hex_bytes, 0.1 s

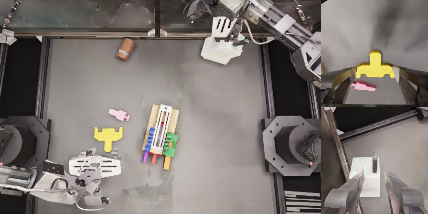R 243 578 329, 48 87 -14, -32 3 -95, 34. L -174 715 -19, 1 94 34, -100 1 -1, 62. Camera 769, 2 98 18, 100 -2 0

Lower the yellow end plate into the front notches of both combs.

8008008008008008007CE8128018517EF802806469
